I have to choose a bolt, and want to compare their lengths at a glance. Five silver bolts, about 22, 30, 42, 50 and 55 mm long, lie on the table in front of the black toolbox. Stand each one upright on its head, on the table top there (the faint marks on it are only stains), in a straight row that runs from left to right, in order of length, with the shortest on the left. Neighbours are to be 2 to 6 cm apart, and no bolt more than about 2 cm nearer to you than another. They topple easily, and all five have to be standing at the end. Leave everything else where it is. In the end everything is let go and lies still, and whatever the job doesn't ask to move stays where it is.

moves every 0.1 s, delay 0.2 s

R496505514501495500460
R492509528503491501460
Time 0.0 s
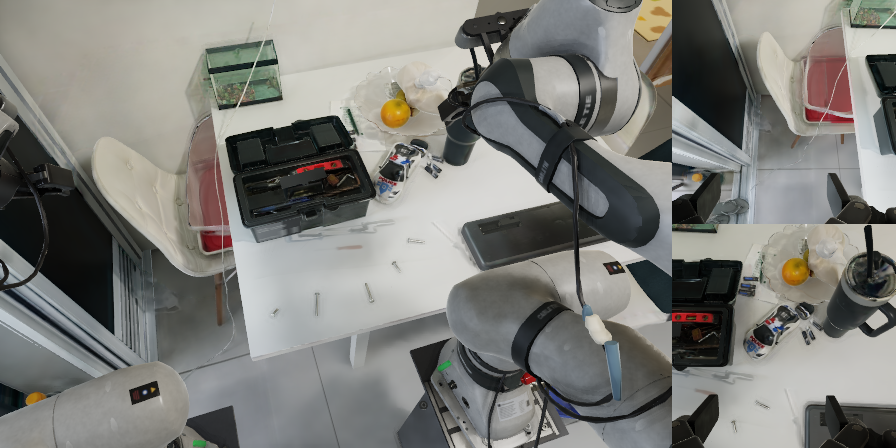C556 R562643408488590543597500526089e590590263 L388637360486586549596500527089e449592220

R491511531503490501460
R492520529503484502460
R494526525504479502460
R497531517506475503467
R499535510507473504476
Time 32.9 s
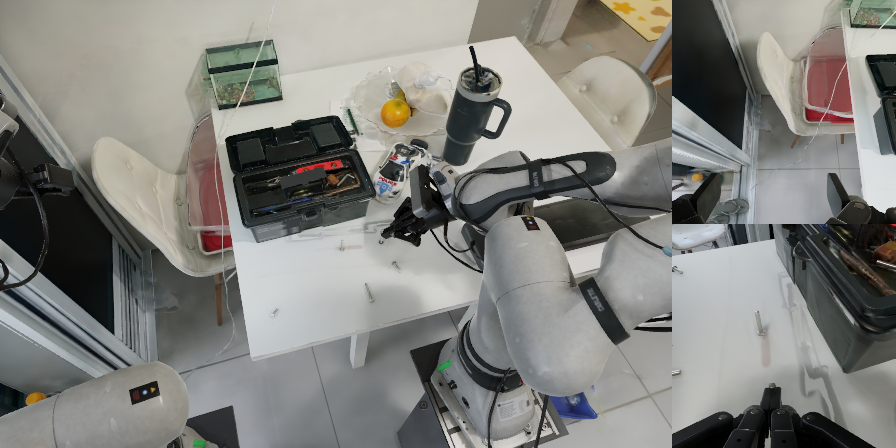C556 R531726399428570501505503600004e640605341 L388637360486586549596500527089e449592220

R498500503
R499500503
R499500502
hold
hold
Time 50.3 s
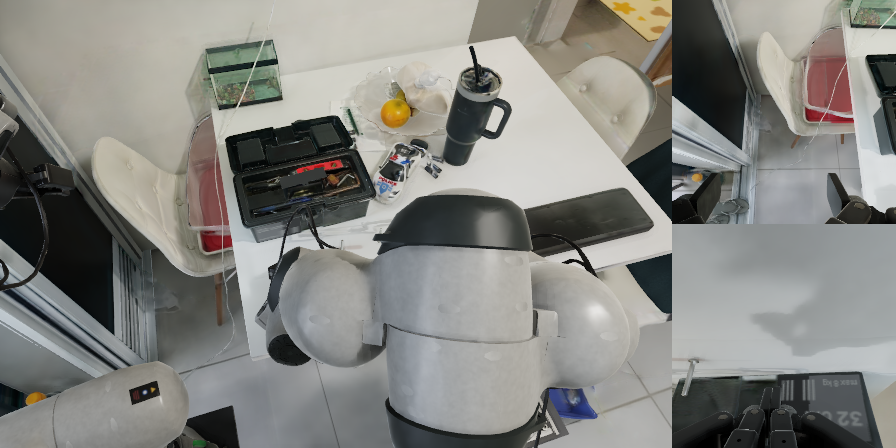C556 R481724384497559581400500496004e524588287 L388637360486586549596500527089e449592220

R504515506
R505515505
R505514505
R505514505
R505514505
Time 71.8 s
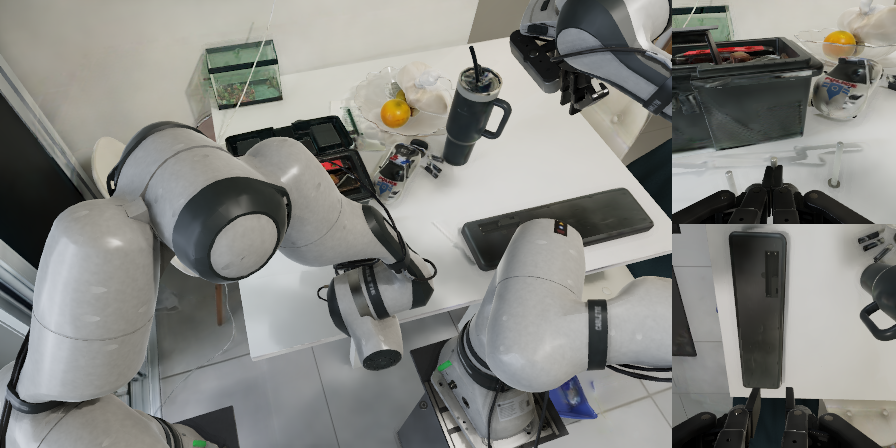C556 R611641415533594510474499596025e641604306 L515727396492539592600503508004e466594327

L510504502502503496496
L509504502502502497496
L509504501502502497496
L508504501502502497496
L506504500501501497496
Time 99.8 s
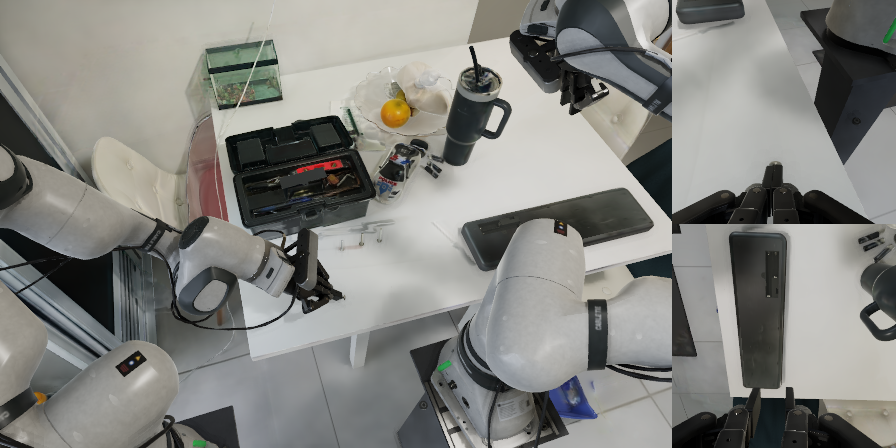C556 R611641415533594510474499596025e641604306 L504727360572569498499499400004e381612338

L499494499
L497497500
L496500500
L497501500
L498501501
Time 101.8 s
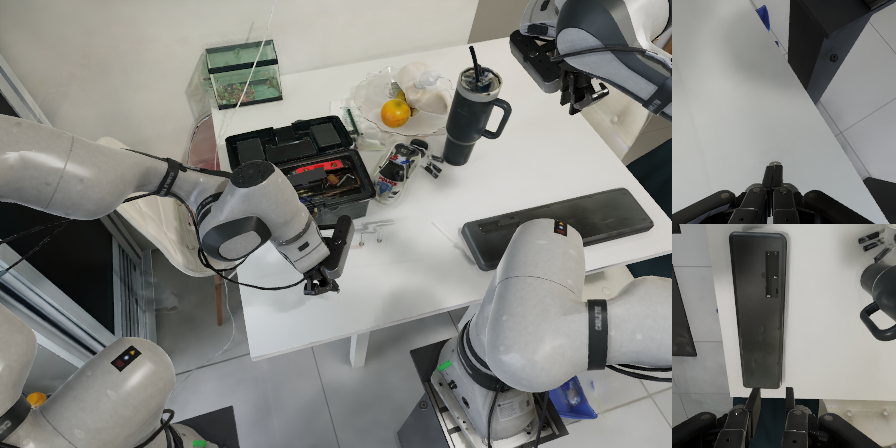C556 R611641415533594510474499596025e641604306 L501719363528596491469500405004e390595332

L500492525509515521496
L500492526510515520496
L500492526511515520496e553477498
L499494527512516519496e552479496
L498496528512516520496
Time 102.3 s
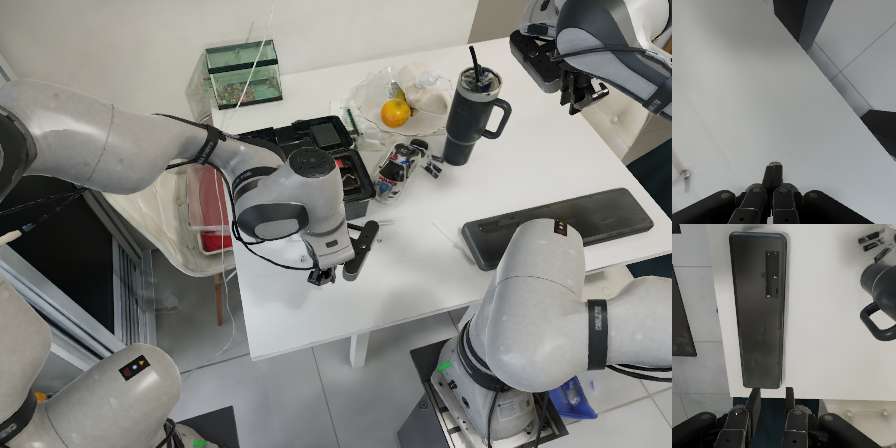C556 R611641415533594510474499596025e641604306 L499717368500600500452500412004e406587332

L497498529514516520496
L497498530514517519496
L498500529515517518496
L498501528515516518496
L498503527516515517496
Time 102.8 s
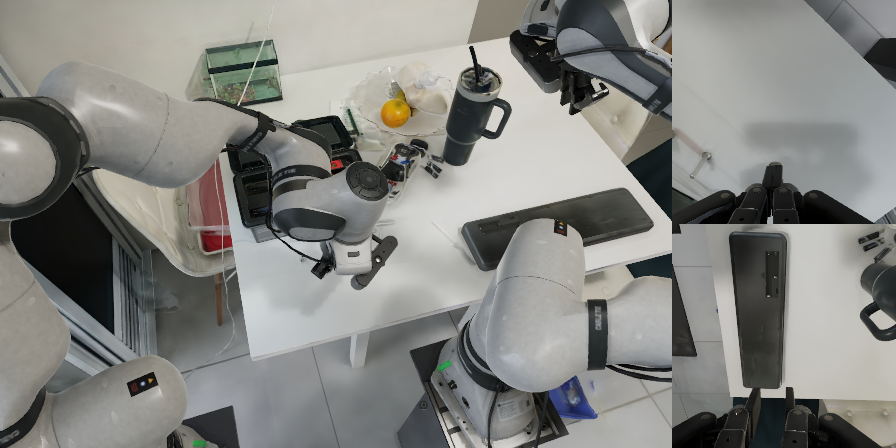C556 R611641415533594510474499596025e641604306 L497717375477595520436501423004e421583330

L499505526516514516496
L500507524517514515496
L500509523517514515496
L500513521517515515496
L500516519517515514496
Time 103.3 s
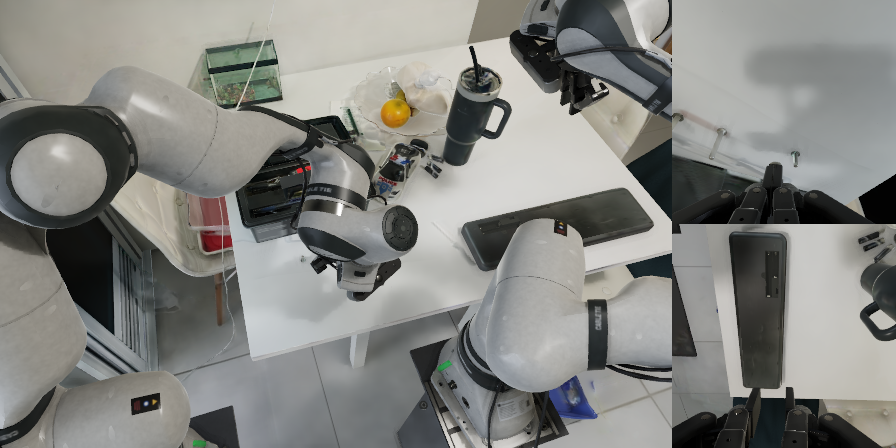C556 R611641415533594510474499596025e641604306 L495717382465583543424502435004e432583330

L501524515513512511496
L501531509509509508496e524523519
L501535505505506506496e520525520
L500534504503504504496
L502530503501503503496
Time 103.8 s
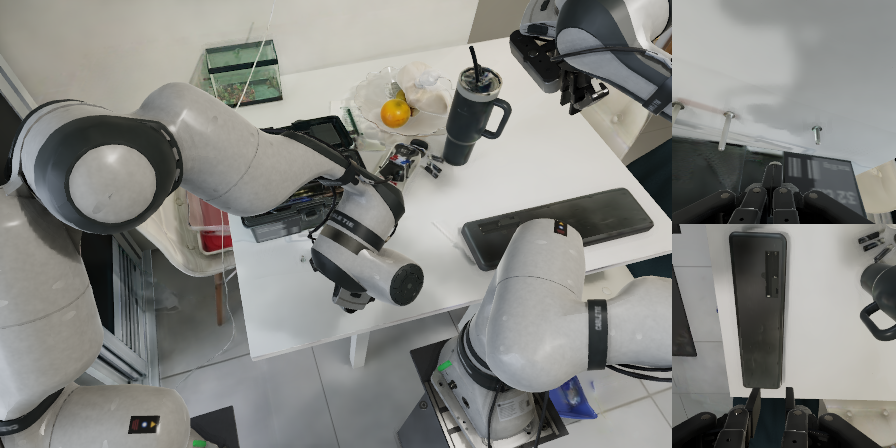C556 R611641415533594510474499596025e641604306 L495720389463567564415503447004e440586332

L503528502500502502496
L504527501
L504525500
L504525498497501501496
L503525498497501501496
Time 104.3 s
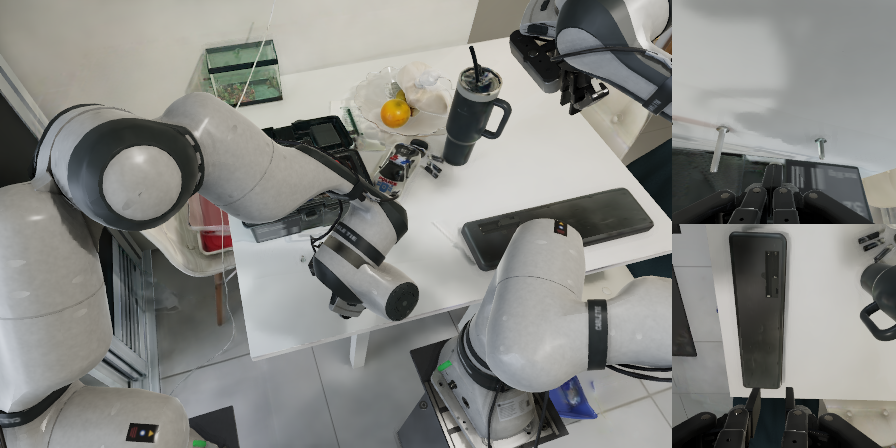C556 R611641415533594510474499596025e641604306 L494724390463564567414503449004e443589335

L503524498497501501496
L503523498
L503522497
L503520497
L503519497
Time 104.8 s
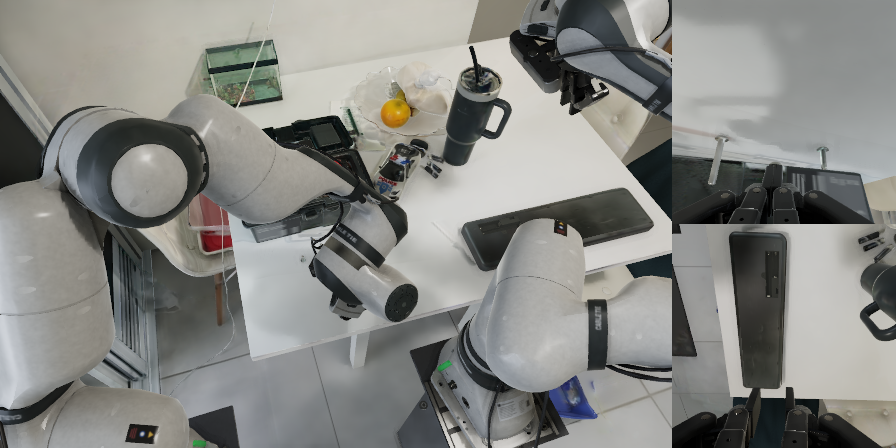C556 R611641415533594510474499596025e641604306 L494726390463564567414503449004e444591336

L503518497
L503518498
L502516498
L501512498
L501507499
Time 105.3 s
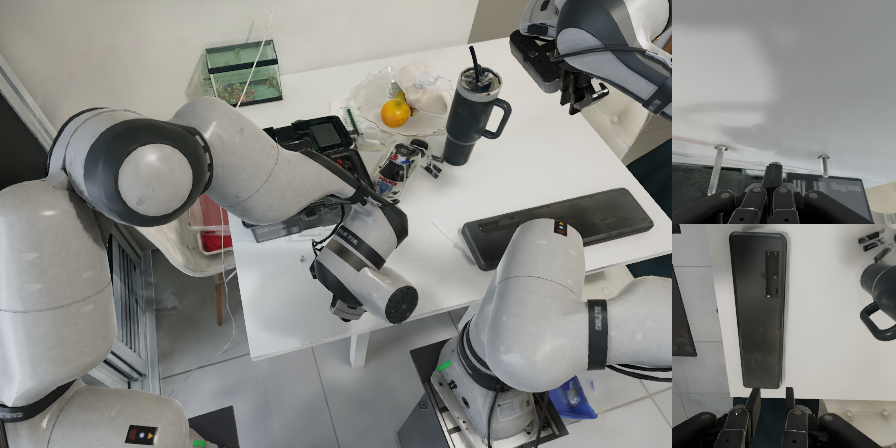C556 R611641415533594510474499596025e641604306 L495729389463565567414502450004e445592337

hold
hold
hold
L500501498
L500501499
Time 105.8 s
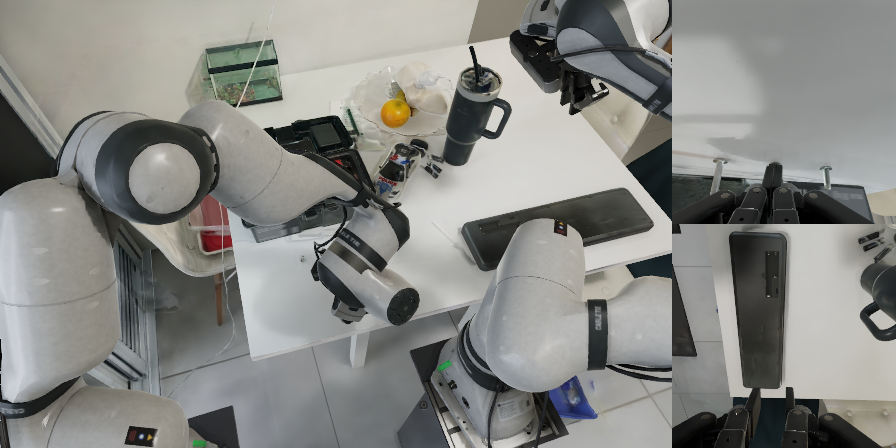C556 R611641415533594510474499596025e641604306 L495731390462565566414501450004e445594339

L500501498
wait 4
L500501499499500500521
L500501499499500500521
L499501499499500500519
L498498501500500501509
L498495503
L498495503
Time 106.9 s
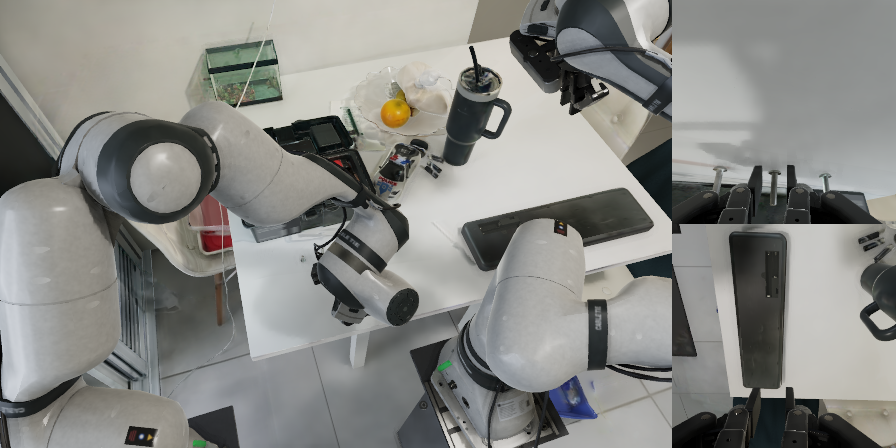C556 R611641415533594510474499596025e641604306 L495732389463566565413501450025e445595339

L498495503
L498495503
L498495503
L499495502
L499496501
L502491495
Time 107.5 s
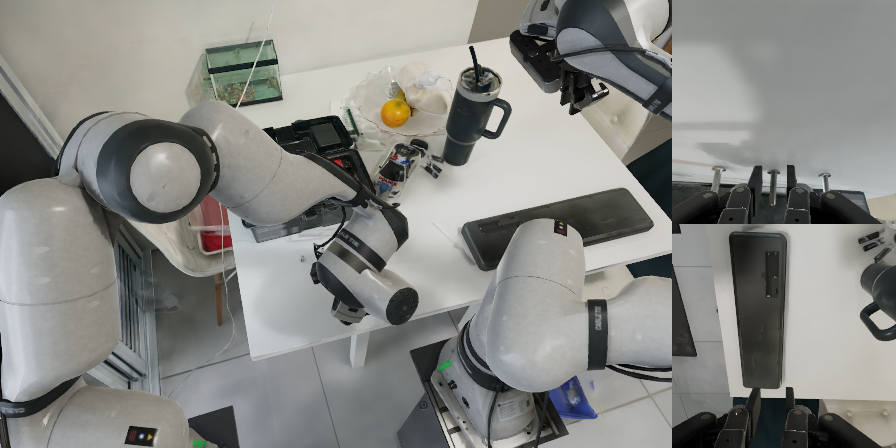C556 R611641415533594510474499596025e641604306 L495732389463566566413501450024e445594339

L505486489
L508470484
L509456481
L504442485
L499435490
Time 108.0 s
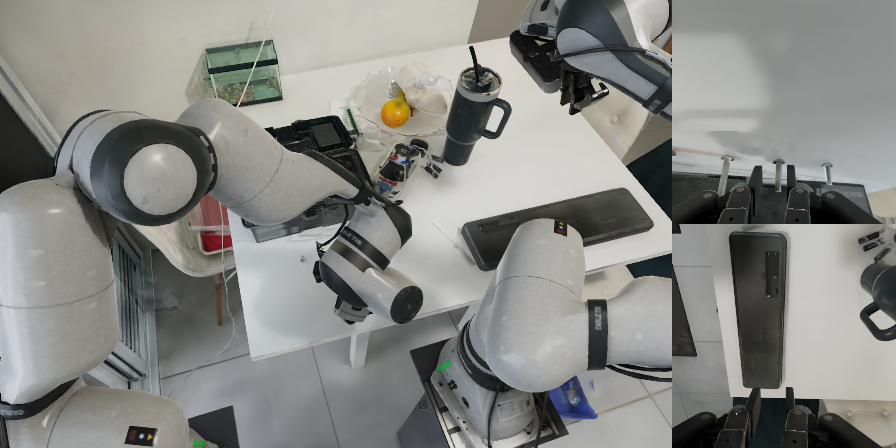C556 R611641415533594510474499596025e641604306 L499725387463566565414501450024e444589334

L494432494
L492433495e490452434
L493454495e494464447
L493472495
L495488494
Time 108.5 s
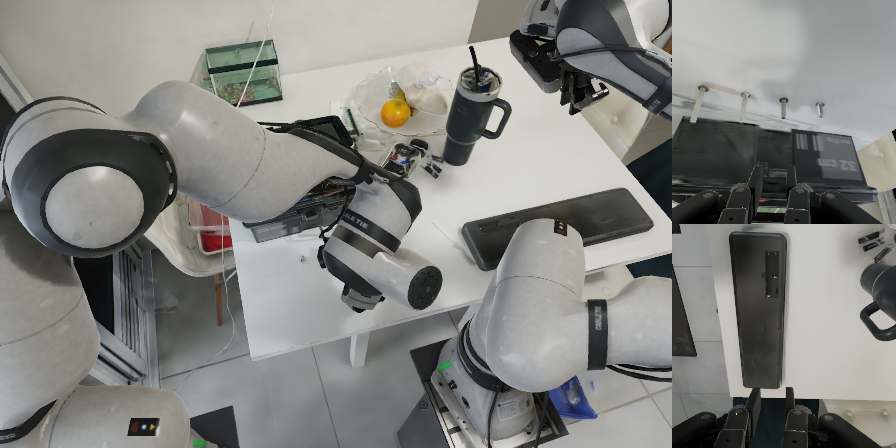C556 R611641415533594510474499596025e641604306 L499702386462565566414501449024e442578322

L496499493
L498504493
L500505494
L500503496
L501501498
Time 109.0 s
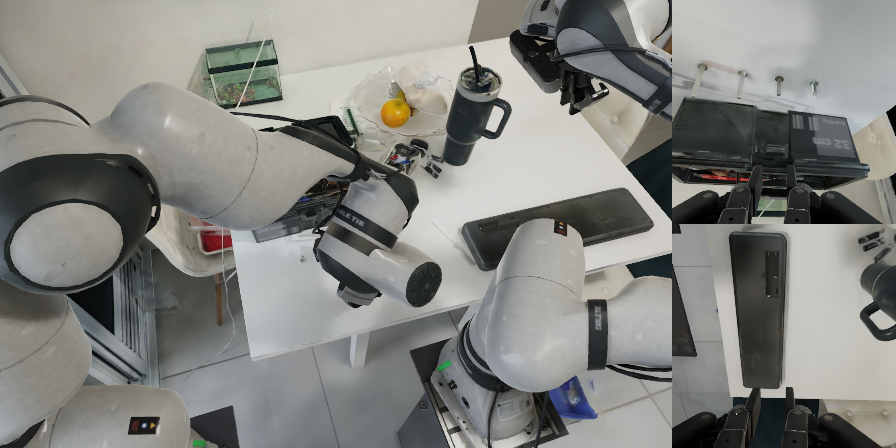C556 R611641415533594510474499596025e641604306 L498701385462565566413500450024e441574315

hold
hold
hold
hold
hold
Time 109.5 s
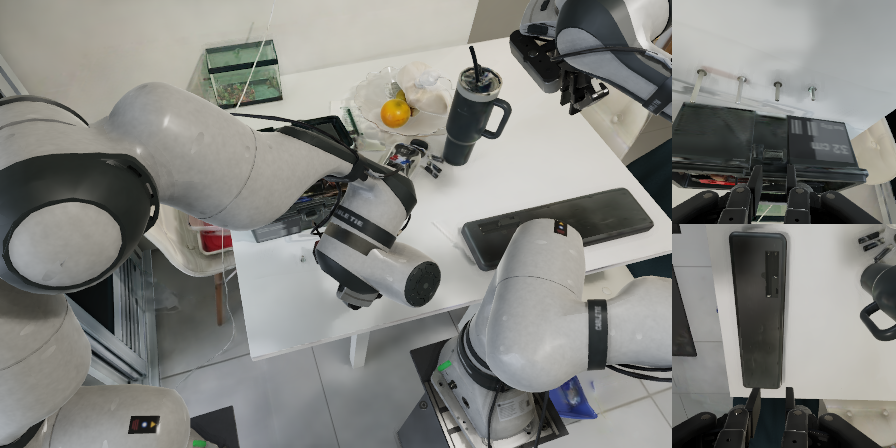C556 R611641415533594510474499596025e641604306 L498701384462565566413500450024e441574315

hold
hold
hold
hold
hold
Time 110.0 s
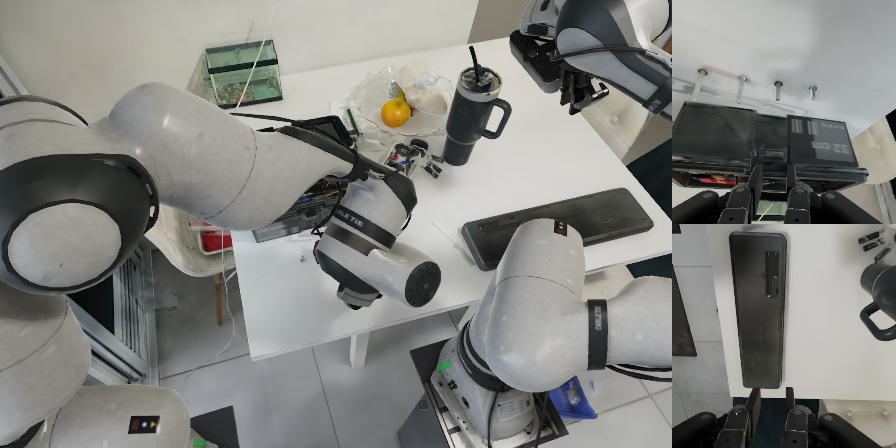C556 R611641415533594510474499596025e641604306 L498701384462565566413501450024e441574315

hold
hold
hold
hold
hold
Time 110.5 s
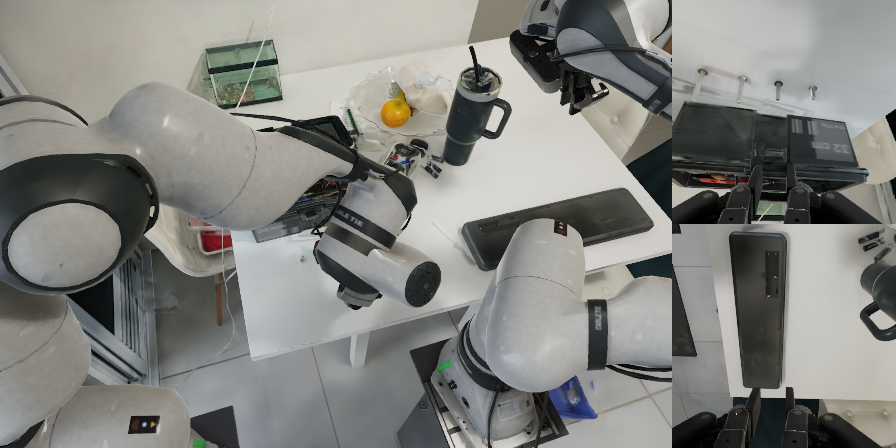C556 R611641415533594510474499596025e641604306 L498701384462565566413501450024e441574315

done
